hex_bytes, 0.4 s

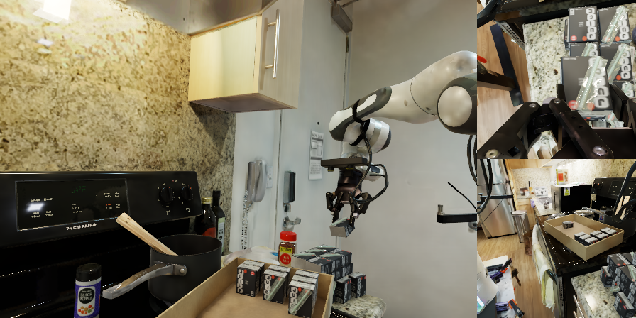R 325 174 873, -26 88 -39, -69 11 72, 49. Camera 325, 0 0 100, 100 -5 0

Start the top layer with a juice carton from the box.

7F380B83C80D81C810966
